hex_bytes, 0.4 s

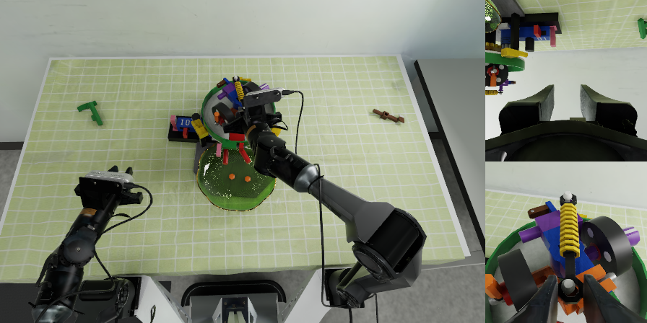R 28 636 431, -19 53 83, 97 -2 24, 18. L -268 650 258, 12 42 90, -99 0 13, 28. Camera 868, 3 91 41, 100 -3 0

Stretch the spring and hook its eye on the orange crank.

8027F68147FD817802FFF800800800800800800B7E
